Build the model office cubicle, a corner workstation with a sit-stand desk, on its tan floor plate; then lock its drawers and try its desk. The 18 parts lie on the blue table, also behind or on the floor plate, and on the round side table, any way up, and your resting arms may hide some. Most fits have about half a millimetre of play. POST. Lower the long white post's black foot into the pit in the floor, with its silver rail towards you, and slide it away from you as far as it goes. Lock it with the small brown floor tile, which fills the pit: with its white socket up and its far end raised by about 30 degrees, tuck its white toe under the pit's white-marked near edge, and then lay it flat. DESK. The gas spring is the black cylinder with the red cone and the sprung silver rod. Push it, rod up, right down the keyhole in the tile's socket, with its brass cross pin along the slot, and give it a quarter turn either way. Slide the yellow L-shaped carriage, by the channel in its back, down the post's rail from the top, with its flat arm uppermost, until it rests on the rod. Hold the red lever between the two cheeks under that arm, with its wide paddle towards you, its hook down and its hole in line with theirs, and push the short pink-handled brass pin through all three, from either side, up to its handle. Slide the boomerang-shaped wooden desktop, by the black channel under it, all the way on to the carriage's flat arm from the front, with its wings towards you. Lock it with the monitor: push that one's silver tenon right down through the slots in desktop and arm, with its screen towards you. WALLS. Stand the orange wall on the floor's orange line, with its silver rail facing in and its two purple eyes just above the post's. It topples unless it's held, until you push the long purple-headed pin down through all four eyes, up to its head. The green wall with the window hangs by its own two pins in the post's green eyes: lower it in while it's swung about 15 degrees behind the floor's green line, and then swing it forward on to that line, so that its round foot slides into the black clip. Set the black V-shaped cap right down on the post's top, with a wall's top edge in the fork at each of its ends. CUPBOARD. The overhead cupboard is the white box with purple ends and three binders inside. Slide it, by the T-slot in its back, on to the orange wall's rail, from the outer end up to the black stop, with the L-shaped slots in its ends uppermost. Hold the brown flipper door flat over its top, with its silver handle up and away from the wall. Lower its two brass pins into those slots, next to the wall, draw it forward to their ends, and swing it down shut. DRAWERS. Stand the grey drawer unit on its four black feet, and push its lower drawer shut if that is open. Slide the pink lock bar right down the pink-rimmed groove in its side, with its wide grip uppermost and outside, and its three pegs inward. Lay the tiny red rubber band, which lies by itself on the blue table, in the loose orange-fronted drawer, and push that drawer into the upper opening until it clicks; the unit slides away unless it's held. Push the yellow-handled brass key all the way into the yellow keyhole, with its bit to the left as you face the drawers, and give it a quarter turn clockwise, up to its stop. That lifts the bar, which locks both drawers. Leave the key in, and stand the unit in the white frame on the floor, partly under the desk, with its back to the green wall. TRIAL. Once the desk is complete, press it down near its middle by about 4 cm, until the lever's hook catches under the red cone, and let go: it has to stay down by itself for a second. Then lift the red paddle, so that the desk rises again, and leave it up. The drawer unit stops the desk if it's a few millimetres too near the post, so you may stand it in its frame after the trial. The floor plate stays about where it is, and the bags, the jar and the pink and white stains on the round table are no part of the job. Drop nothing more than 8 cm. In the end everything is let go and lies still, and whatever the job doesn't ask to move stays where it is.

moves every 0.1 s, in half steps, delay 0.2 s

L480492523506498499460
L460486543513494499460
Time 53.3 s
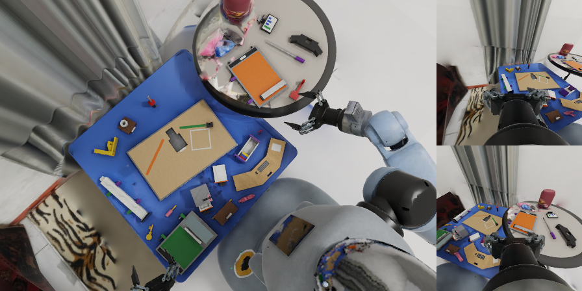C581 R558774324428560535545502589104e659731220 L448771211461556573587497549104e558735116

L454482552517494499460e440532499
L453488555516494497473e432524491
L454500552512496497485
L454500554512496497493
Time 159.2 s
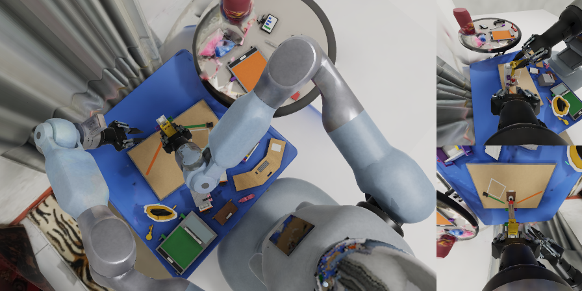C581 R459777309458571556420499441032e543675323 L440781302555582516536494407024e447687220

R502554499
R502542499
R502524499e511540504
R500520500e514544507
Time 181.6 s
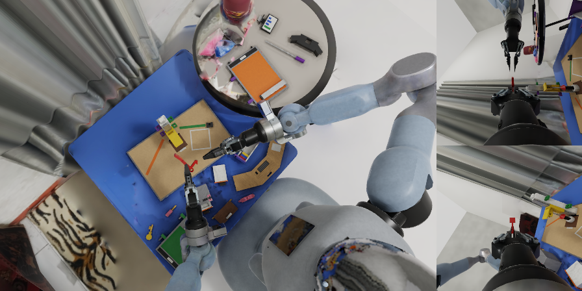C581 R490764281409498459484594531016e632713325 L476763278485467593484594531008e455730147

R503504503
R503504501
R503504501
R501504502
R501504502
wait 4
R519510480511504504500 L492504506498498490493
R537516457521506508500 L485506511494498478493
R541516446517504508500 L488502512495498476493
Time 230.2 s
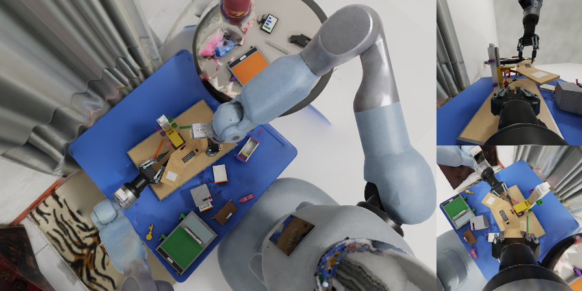C581 R490795298475597497485499599058e571666335 L459812293567521571572508431020e458741186

R496496500
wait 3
R497500497499504512490
R496502495497506521490
R506506495497504512490e514496502
R507506497e490480493
hold
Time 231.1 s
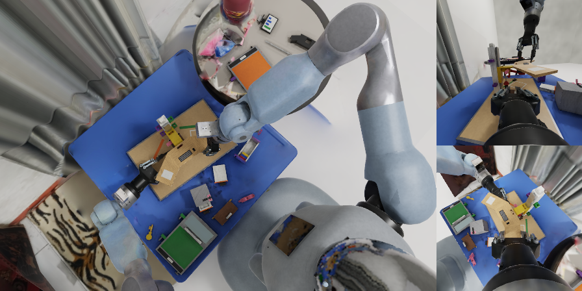C581 R488795298466594497489499599058e575667336 L459812293567521571572508431020e458741186

hold
hold
hold
R500500504
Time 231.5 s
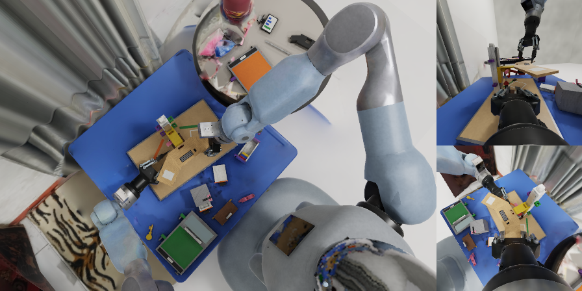C581 R489795297465594496488499599058e574665336 L459812293567521571572508431020e458741186

R498500505
R495500509
R494500511e485482491
R495500509e482478490
R496500511
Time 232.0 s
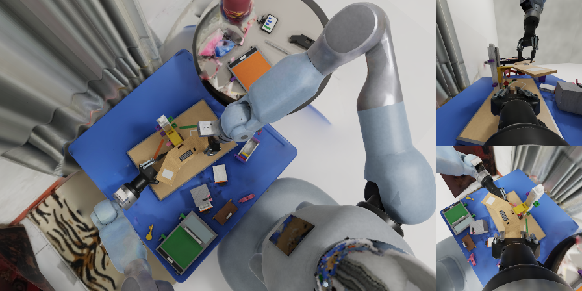C581 R488795298465594496489500599058e574665336 L459812293567521571572508431020e458741186

R496500511
R495500509
R497500503e489490494
Re490490493
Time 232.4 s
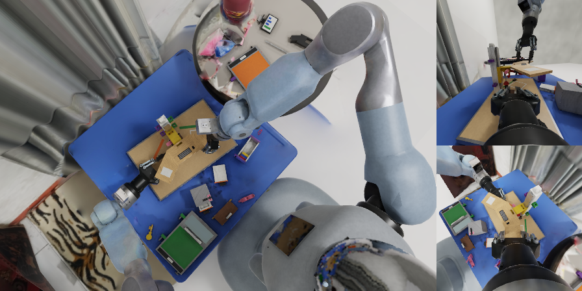C581 R487795300465594496489500599058e571662334 L459812293567521571572508431020e458741186

hold
hold
hold
hold
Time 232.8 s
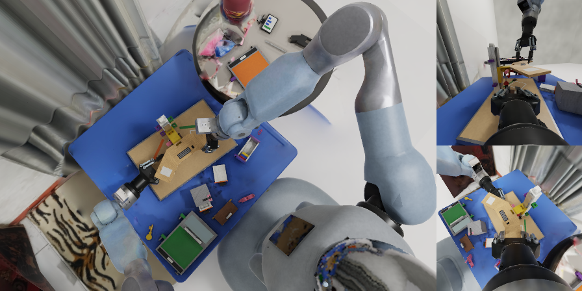C581 R487795300465594497489499599058e570661334 L459812293567521571572508431020e458741186

R495500509
R491500513
R489500518
R492500510
R493500510e488488492
R493500510e486486493
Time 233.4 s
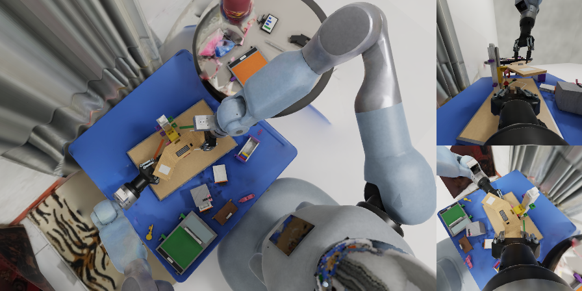C581 R485795302465594496489500599058e570661334 L459812293567521571572508431020e458741186

R493500514
R491500515
R492500510
R496500506
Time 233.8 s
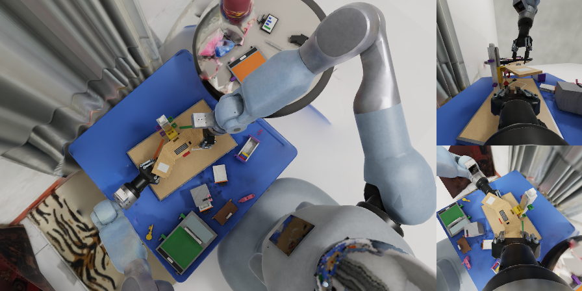C581 R484795304465594496489500599058e568659333 L459812293567521571572508431020e458741186

hold
hold
hold
R500500500500500500514
R500500500500500500509
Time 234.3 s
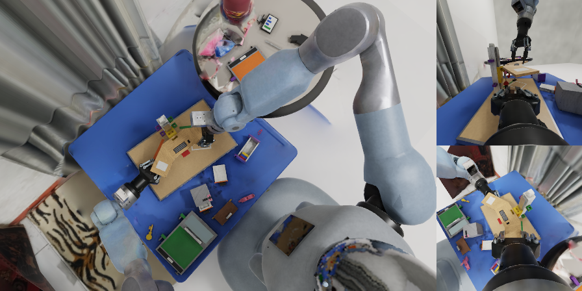C581 R483795305465594496489500599058e568659332 L459812293567521571572508431020e458741186

R500500500500500500507
hold
hold
hold
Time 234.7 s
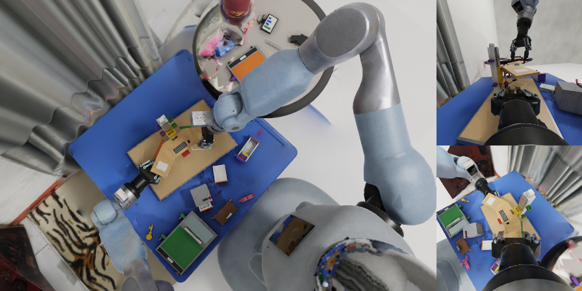C581 R483795305465594496489500599066e568659332 L459812293567521571572508431020e458741186

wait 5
R505486502 L494490472
R510472502 L486480445
R509468500 L481482438
R514468496496500500500 L486480440
R515464495492500502500 L490476439
R512466497490502502500e526468495 L484482441502500499500
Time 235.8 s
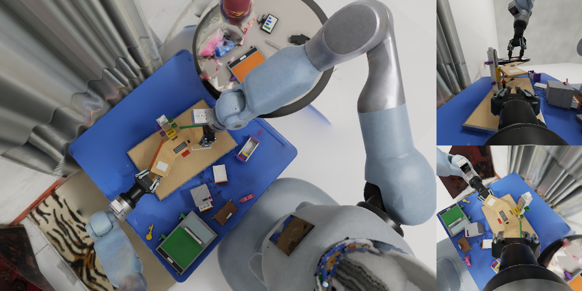C581 R485790305465594496489500599066e571656332 L456809283567521572572508431020e455739175

R505482487483500501460e514484498 L490476441e502492437
R494494478478500504460 L497470440e503486426
R492500486478500504460 L496468444
R486502480476500505463 L505456458
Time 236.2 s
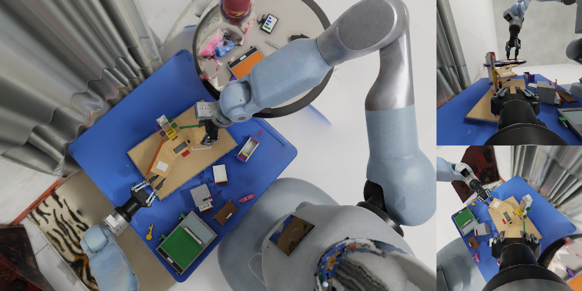C581 R486784302464592486488510599047e576652333 L454804271567520572572509431020e454737164

R480500476475500507474 L513442466
R483500477478500506489e495516504 L511442471
R485500481478498506500e495518504 L498442490
R484500479475498507500 L484436508498502501500
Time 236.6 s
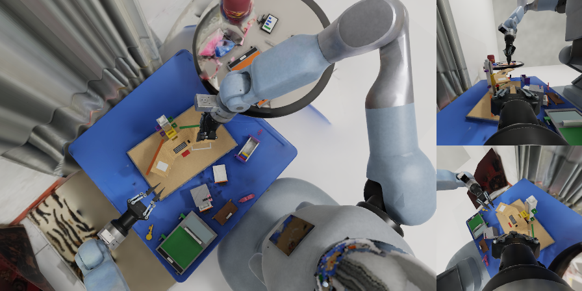C581 R484784298461587471487525596000e578656334 L454797263566520572572508431020e454732152

R488502488478498506500 L477442513
R483516488486500504500 L485466507e497494497
R477528484491500504500 L498492501
R483534477494500501500
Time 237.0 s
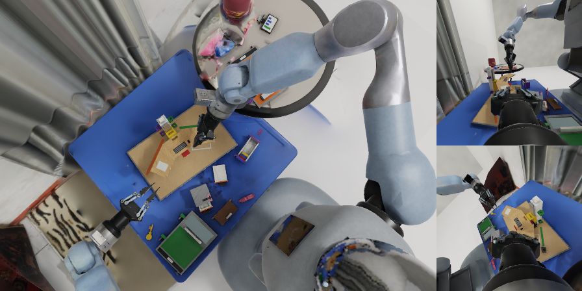C581 R480784293458579456484541590000e577662336 L451785262567521571571508431020e452726148

R483530482
R484522483
R491514491e494518501
R495512494e499518503
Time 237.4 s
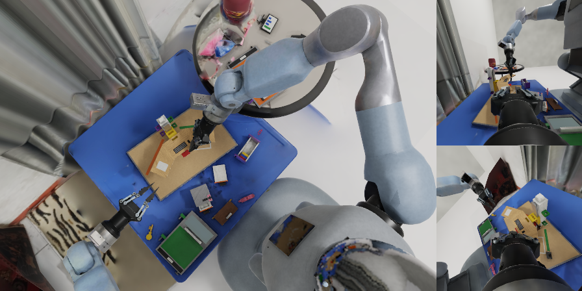C581 R477790290457577453483544588000e573667336 L451784262567521571572509431020e452726147

R495512494
R494512492
R492510493
R492510493
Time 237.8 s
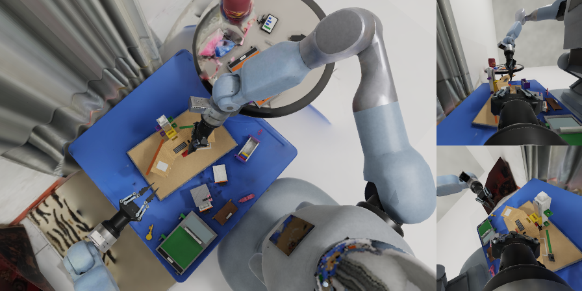C581 R476792288457577453484544588000e571670336 L451784262567521571571508431020e452726147

R494510492
R494510492 Le494490501
R495506494 Le492490502
R497504497
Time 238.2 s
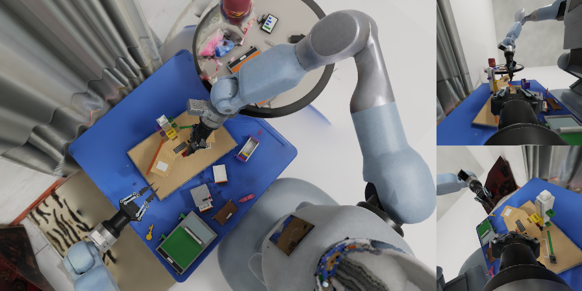C581 R475794287457577453483544588000e570671336 L451784262567521571571508430020e452726147

L496498500
L496498500
L496498500
hold
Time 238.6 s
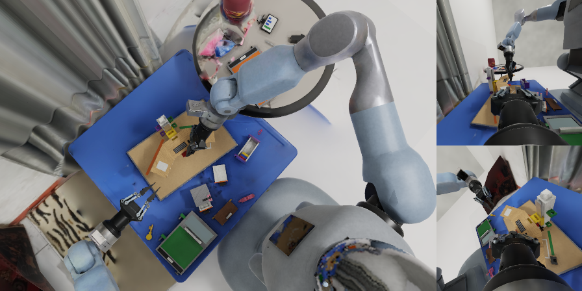C581 R474795287457577453483544588000e569672336 L452785262567521571571508430020e451725148

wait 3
R494500507502498499500
R491502515
R488502521
R488502523
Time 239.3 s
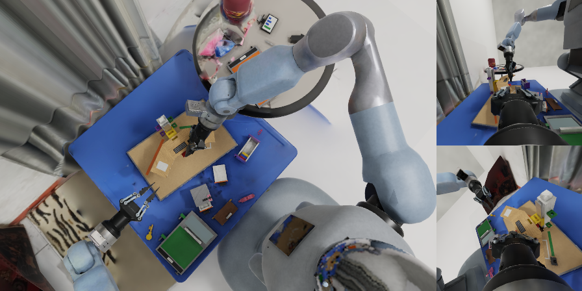C581 R473795287457577453483544588000e568672335 L451784262567521571571508430020e451725147

R491502515
R492502517
R491502519
R492504521
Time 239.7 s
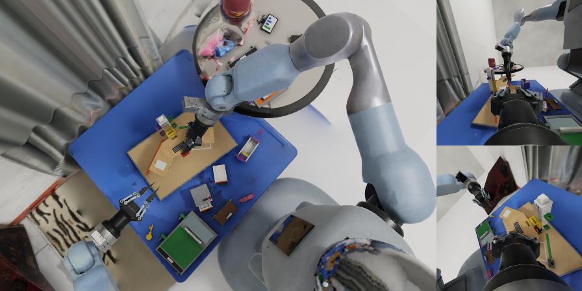C581 R471795289458577452482545588000e567672335 L451784262567521571571508430020e451725147

R492504521
R497502512
R498502510
R496502511e503508503
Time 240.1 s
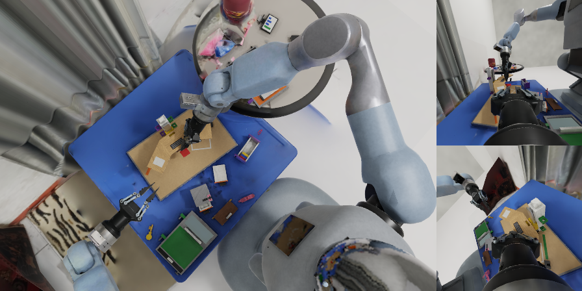C581 R470795292457577453483544588000e566673335 L451784262567521571571508430020e451725147

R497502508e505508502
R500500504
R502500504
R502500504
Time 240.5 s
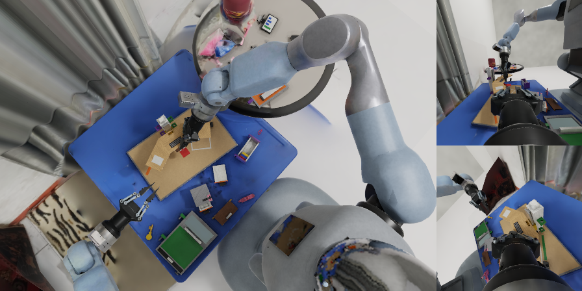C581 R469795293458578453483544588000e566674335 L451784262567521571571508430020e451725147

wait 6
R497500503
R494498505
R494498505
hold
hold
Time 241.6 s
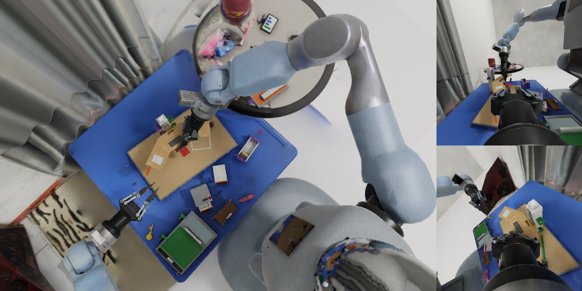C581 R469795294458578453483544588000e566674335 L451784262567521571571508430020e451725147

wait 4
R509488500
R521476502
R535450515
R545432526
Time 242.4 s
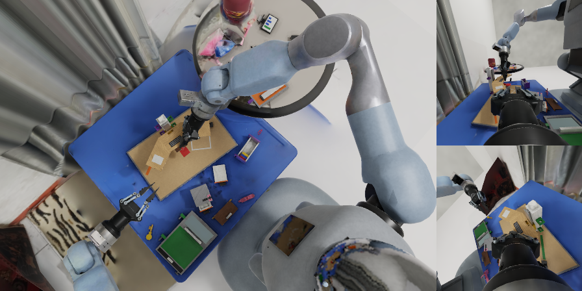C581 R469794295457578454483543589000e568672335 L451784262567521571571508430020e451725147

R545434541505508506500
R545446545510518513500
R555470539509516511540
R553482535509514509540e599508505
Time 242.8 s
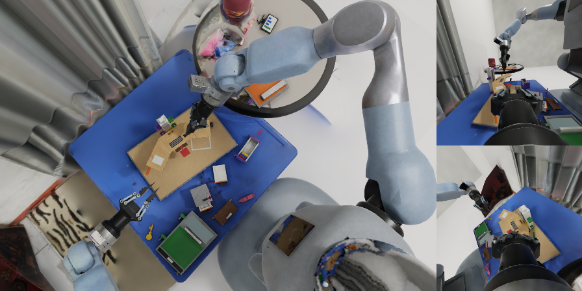C581 R476782304452578460487539591000e581665337 L451784262567521571571508430020e451725147

R550488541506514508540e597518501
R530492517501508506540
R528498518503506505540
R537498533505508506530
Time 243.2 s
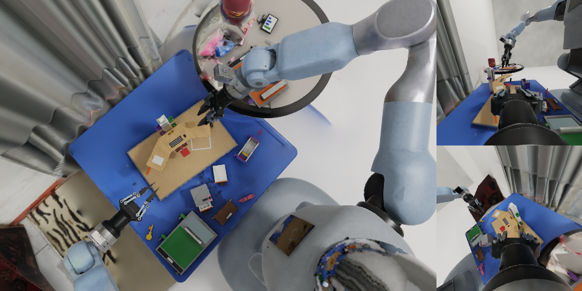C581 R485778315443577471495532595045e601665338 L451784262567521571571508430020e451725147

R549502550507512506515
R531500523503506503505
R530500522502504504500e549520491
R536500536503506507500e562526487
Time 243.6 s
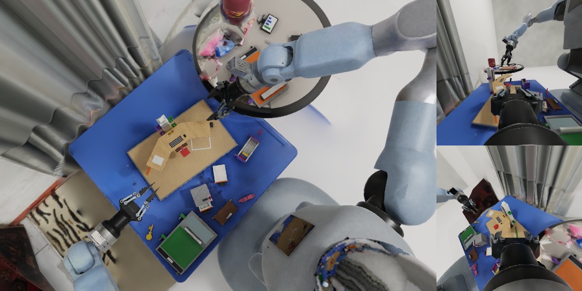C581 R492778324438575479500527596080e612667336 L451784262567521571571508430020e451725147

R547508549503512507500
R529504524502506504500
R529504524502506504500
R535502539505506506500
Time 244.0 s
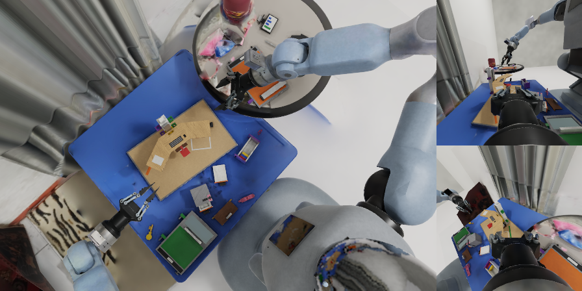C581 R499778333433573485504524597081e623670334 L451784262567521571571508430020e451725147

R547508549504510505500
R529504529502506504500e535520486
R524504529502504504500e535522486
R535506539504506505500
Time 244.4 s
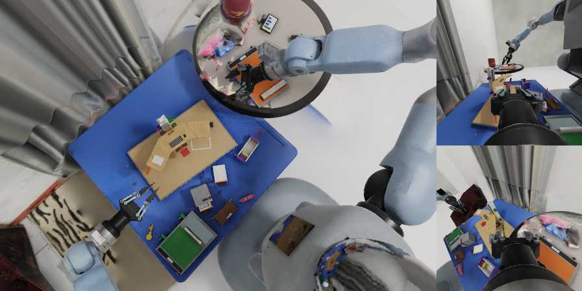C581 R506779341431572491509521597081e630672331 L451784262567521571571508430020e451725147

R546510552505510506500
R528508527502506504500
R528510527501506502500
R534508540503506505500
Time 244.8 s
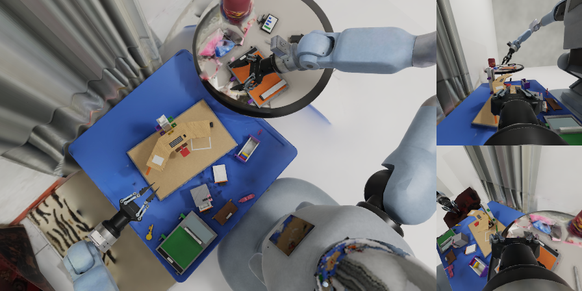C581 R513780351427569498514517598081e638676328 L451784262567521571571508430020e451725147

R547512553505510506500
R531512530503506503500
R528510527502506504500
R534508540503506505500
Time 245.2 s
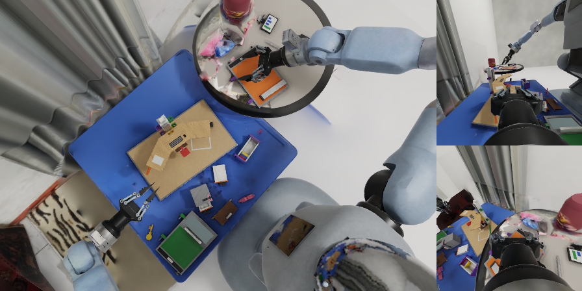C581 R519781359425566504518514597081e642678325 L451784262567521571571508430020e451725147

R548514553504510505500
R531512530503506503500e515514489
R528512527503504503500e512514492
R534510540503506505500
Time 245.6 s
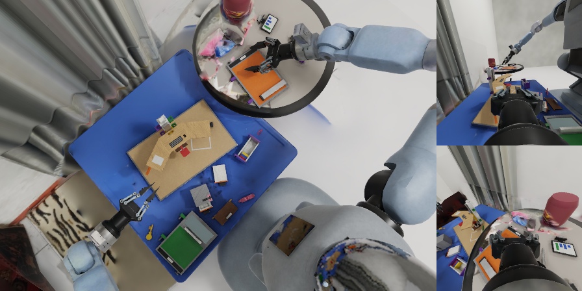C581 R526783369423563511523511597081e645679323 L451784262567521571571508430020e451725147

R547514553504510505500
R530510532502508504500
R529510529502508504500
R534510540505508506500
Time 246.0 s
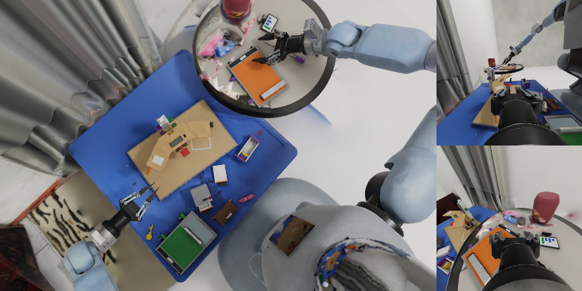C581 R533784379422560517528509596081e646681322 L451784262567521571571508430020e451725147

R546516552505510506500
R530516528502506504500
R527514530503508503500
R531510539505510506500
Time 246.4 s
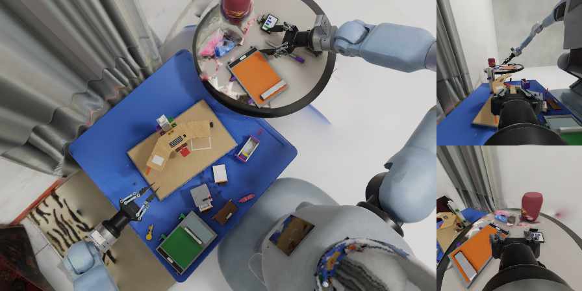C581 R540786388421556525534506594081e646681323 L451784262567521571571508430020e451725147

R540514543505510506500
R529514529504508505500
R521512521504508505500e498512501
R517510518503508505500e500512500
